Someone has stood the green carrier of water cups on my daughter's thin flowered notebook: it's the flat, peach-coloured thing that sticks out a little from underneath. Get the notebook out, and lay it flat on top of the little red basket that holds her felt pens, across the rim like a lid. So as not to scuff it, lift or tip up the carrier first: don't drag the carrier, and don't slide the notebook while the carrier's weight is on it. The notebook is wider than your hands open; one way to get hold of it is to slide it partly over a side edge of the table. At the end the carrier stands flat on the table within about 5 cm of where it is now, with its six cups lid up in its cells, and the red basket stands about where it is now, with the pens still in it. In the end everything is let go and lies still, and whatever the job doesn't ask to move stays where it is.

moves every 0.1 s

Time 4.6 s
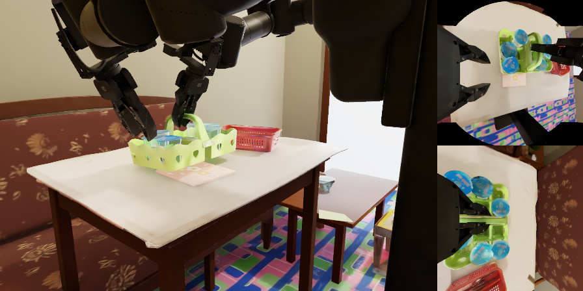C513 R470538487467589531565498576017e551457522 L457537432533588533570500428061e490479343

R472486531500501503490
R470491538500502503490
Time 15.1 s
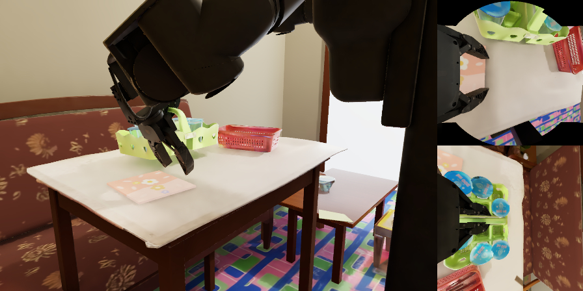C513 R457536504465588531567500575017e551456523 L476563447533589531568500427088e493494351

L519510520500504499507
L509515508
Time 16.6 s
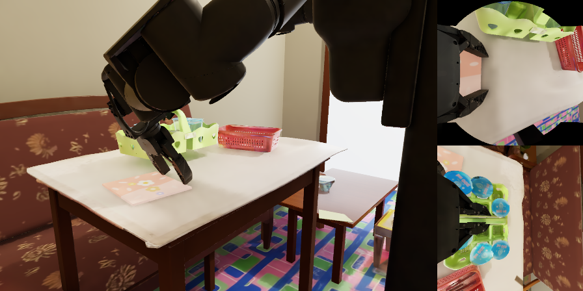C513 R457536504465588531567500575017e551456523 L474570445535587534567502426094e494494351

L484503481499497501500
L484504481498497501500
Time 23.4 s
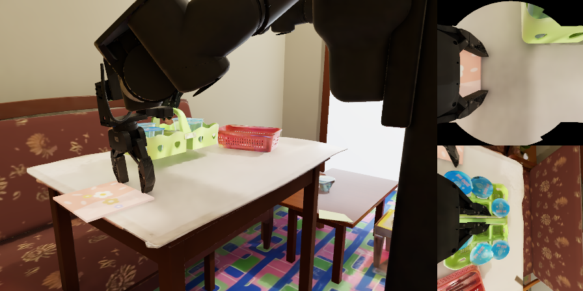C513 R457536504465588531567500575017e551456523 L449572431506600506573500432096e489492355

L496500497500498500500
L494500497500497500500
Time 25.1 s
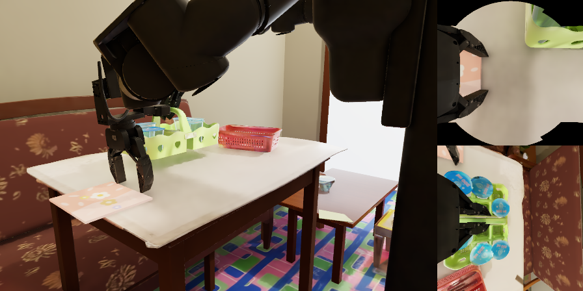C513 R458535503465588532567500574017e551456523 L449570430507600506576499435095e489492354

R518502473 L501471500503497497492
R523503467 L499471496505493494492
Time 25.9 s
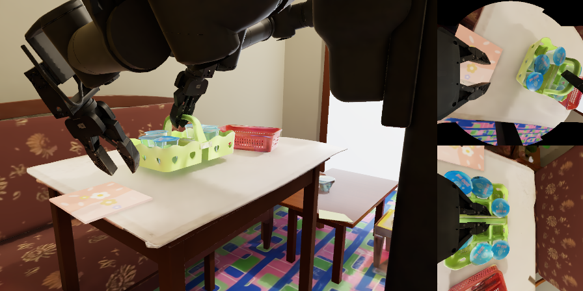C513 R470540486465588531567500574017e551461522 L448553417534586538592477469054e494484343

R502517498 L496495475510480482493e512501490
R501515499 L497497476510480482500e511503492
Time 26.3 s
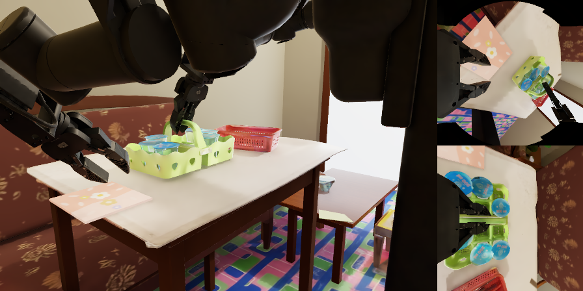C513 R469543485465588531567500575017e550462521 L447552408541568561589455490049e499487340

R503506500 L497499475510479482500
R502506500 L496498476510479482500
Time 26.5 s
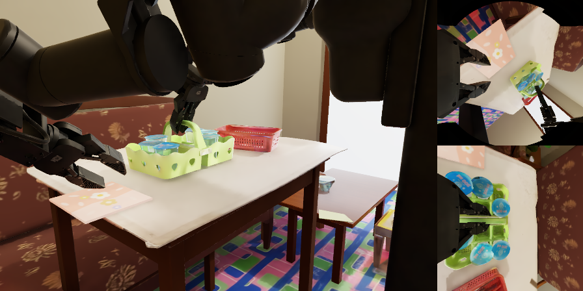C513 R469543485465588531567500575017e550462521 L447552403539557572583444499049e501489340

R502505500e498496498 L496498476510480483495e506501496
R502504500e498495498 L496498476510480483495e505499496
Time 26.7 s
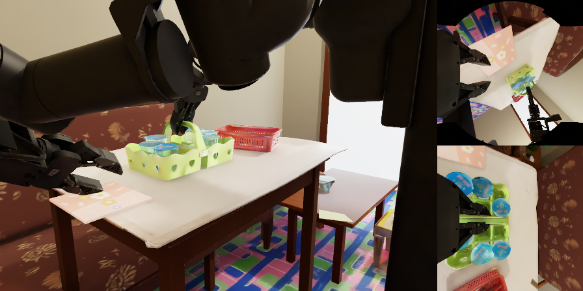C513 R469543485465588531567501574017e550462521 L446551399535546582575434506047e502490339

R502502500 L497500473509480482495
R502503500 L497500475510480482500
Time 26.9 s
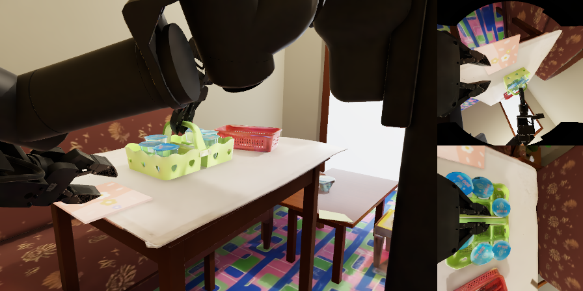C513 R469543485465588531567501574017e550461520 L445551393528536589564424511045e503491339

R502503500 L496500476511480482500
R502502500 L496499478511480483500
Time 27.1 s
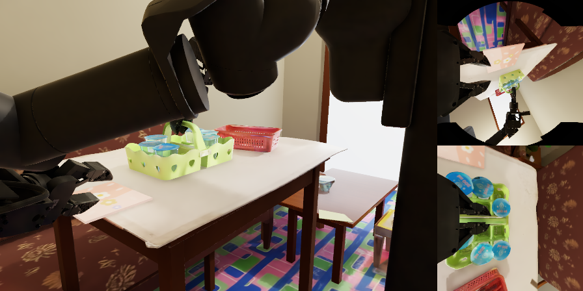C513 R469543485465588531567501574017e550461520 L445551388518526595551415513044e505492340

R502502500 L495501482511480483500e503502500
R502502500 L496503483510480483500e503502500
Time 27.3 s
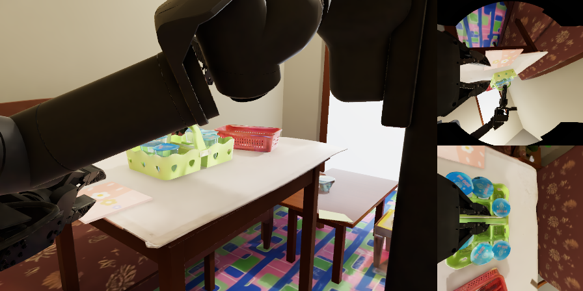C513 R469543485465588531567501574017e550461520 L444551385506515599538408512044e505493340

R502502500 L499515483508481482500
R502502500 L499519486510481483500
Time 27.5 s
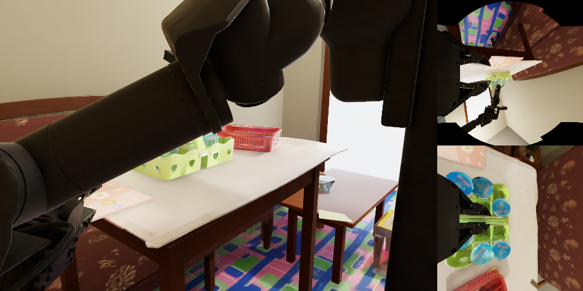C513 R469543485465588531567501574017e550461520 L444554381494510599524403511044e506496341

R502502500 L498526495510482484500
R502502500 L497532502510483484500
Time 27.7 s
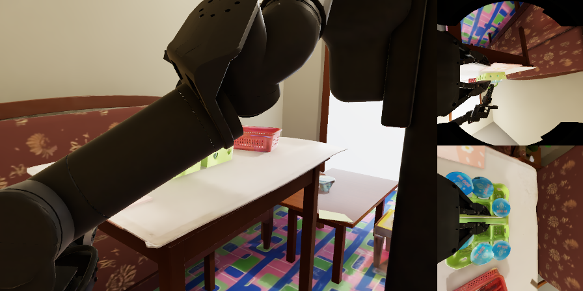C513 R469543485465588531567501574017e550461520 L444560380482504598511401506044e505499345

R502502500 L497526506508487488500
R502502500 L497519506505491492500
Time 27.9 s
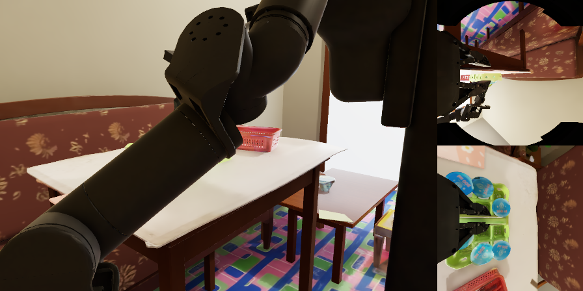C513 R469543485465588531567501574017e550461520 L444566381474501596502400502044e503502351

R502502500 L497507503503495497500
R502502500 L497502503
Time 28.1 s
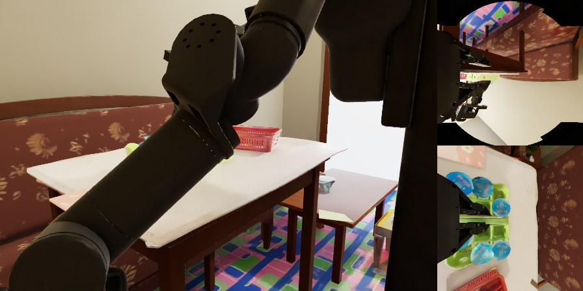C513 R469543485465588531567501574017e550461520 L443567381471501596500400501044e501503353

R502502500 L498498501e496499502
R502502500 L498498501
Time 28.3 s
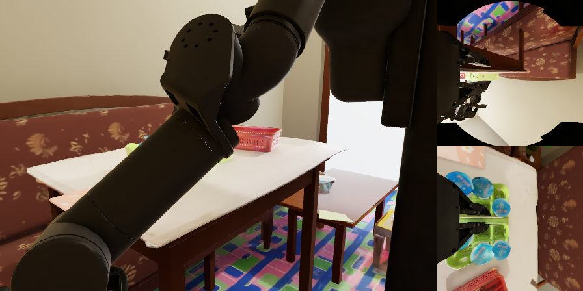C513 R469543485465588531567501574017e550461520 L443567382470499595500400499044e501503353

R502502500
R502502500
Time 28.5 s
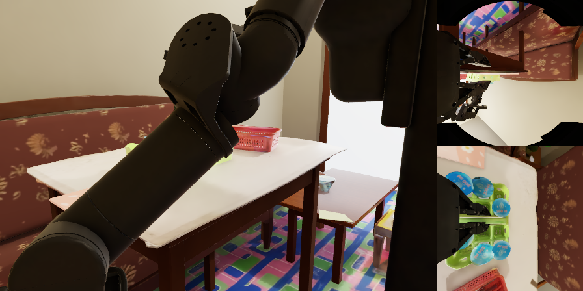C513 R469543485465588531567501574017e550461520 L443567381471501596500400501044e501503353

R502502500 L498498500
R502502500
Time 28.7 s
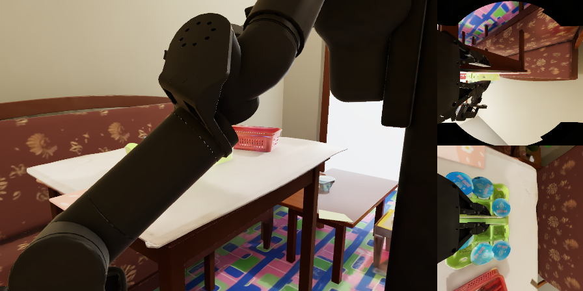C513 R469543485465588531567501574017e550461520 L443567381471500596500400500044e501503353

R502502500
R502502500
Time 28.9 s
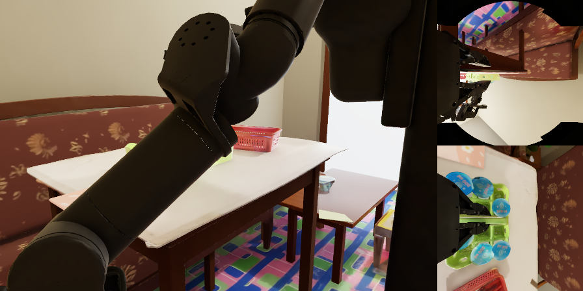C513 R469543485465588531567501574017e550461520 L443567381471500596501400500044e500503354

R502502500
R502502500
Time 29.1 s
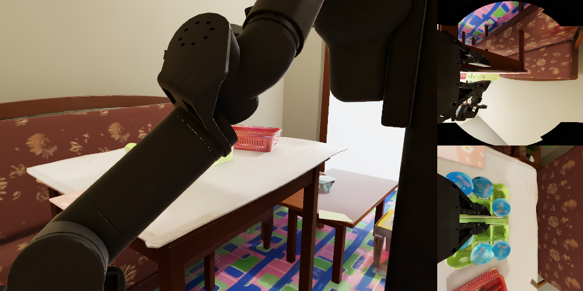C513 R469543485465588531567501574017e550461520 L443567381471500596501400500044e500503354

R502502500500500499518 L492500509500500500488
R502502500500500499518 L485500518500500500488
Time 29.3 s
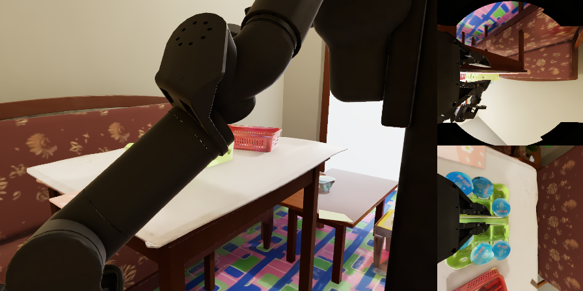C513 R469543485465588531567500574023e550461520 L441567383471500596501400501038e499503355

R502502500500500499527 L482499522501501500484
R502502500500500499517 L483499521501501499489e480497521
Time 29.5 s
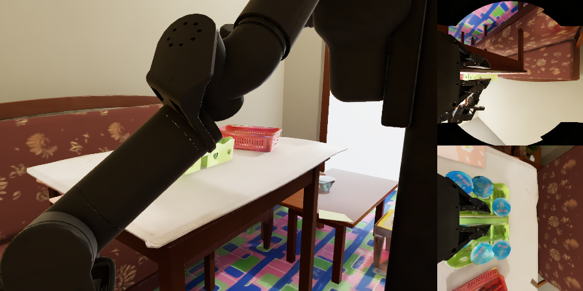C513 R470544485465588531567500574039e550461521 L438567388471500596500400500030e495502359

R501490500500500500515 L488499514501500500469
R501478500500500500509 L497501504500501500473
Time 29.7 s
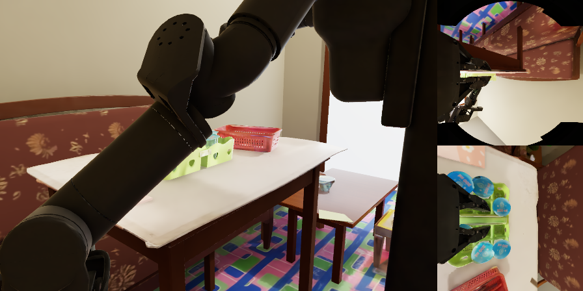C513 R470542485465588531567500574047e550460521 L436567390471500596500400500011e493502361

R501459501500500500516 L500502499500500500483
R501447502500500500512
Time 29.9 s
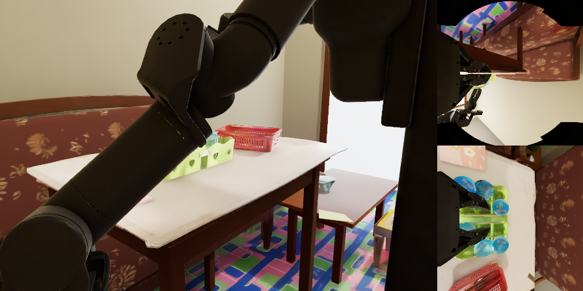C513 R471533486466589532567499574056e551456523 L436567390471501596500400501005e493502361

R510453511500500501512 L501491502
R521466520500500501507 L502481504
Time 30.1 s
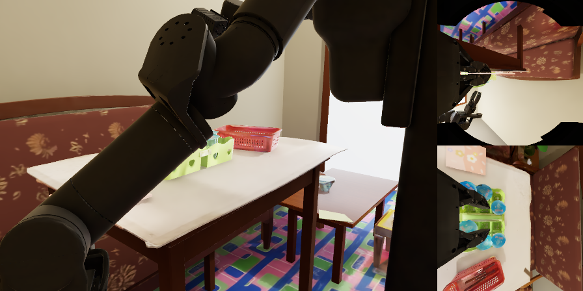C513 R474524488466588532567499575062e554451527 L435565391471499596501400499005e496502358

R540482535500500500505e536477538 L507470505e562503444
R550488543e548477543 L516458505e562501451
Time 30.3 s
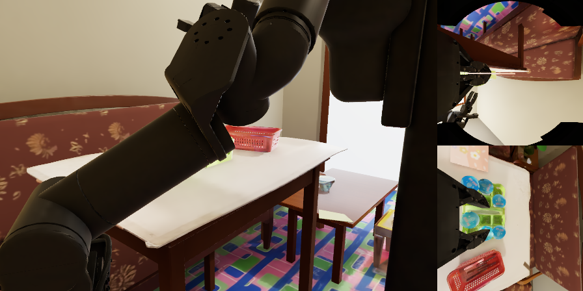C513 R482521495465589531566500575065e562447534 L436560393471501596499400500005e507503348

R558491551 L517450508e556501467
R559492551 L519454513
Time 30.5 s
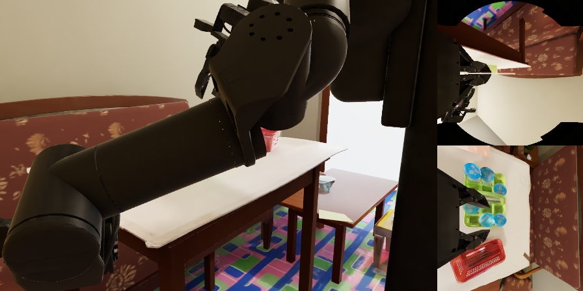C513 R494520506465588531566500575066e574444543 L440550396471501596500400500005e518503342

R560492551 L521461516
R560492550 L519462517
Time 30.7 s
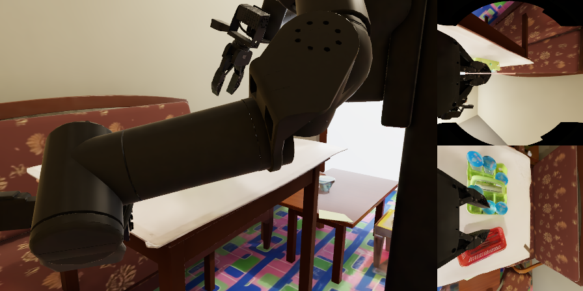C513 R506518516465588531566499575066e590443550 L444543400471501596499400501005e526505341

R560491550 L513472513
R560491551 L509479508e515494491
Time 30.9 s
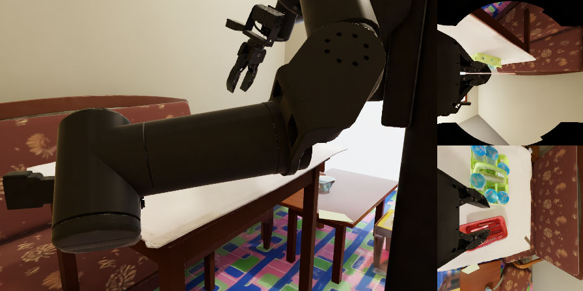C513 R518517526465589531566499575066e607442553 L446537403471499596501400499005e530506341

R558491551 L504490503e507487485
R557491550 L506502500
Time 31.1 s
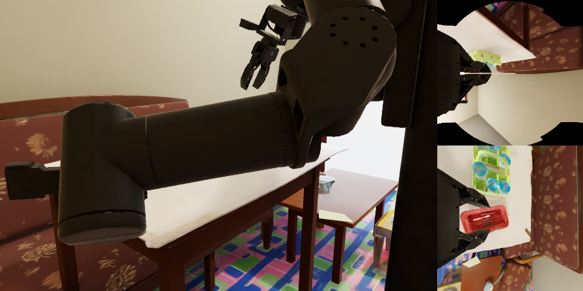C513 R530515536466589531566499576066e625444552 L446535403471500596501400500005e532504339

R548492541 L504503500
R539493534
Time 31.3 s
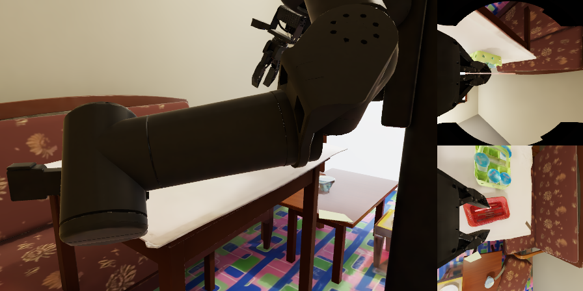C513 R539514543466589531566499575066e639446549 L447536403471500596501400500005e532503338

R524496522 Le497489491
R514496515 Le497487489
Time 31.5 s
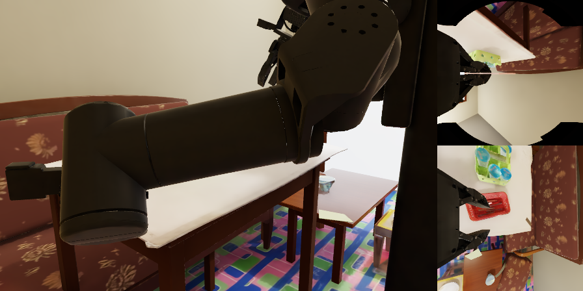C513 R544513547466589531566499575066e645448546 L447535403471500596501400500005e532502337

R506497506 L503503500
R501498503
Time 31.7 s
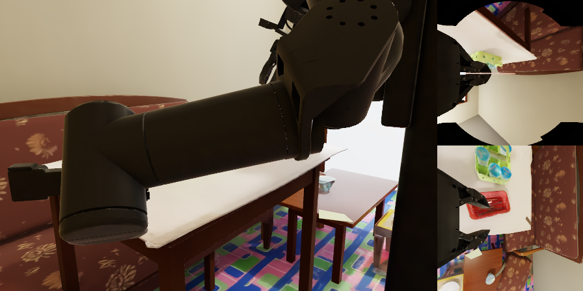C513 R545513548466589531567499575066e647448546 L447536403471500596500400500005e532501336

L498499499
L499499499
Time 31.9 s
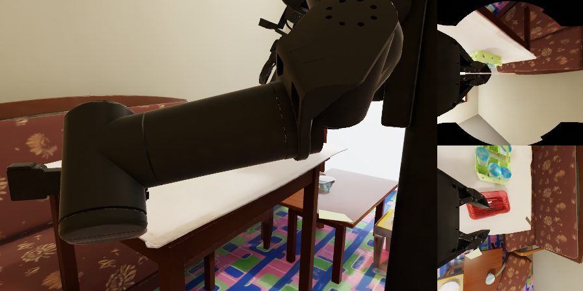C513 R545513548466589531567499575066e647448546 L447536403471500596501400500005e532501336

hold
hold
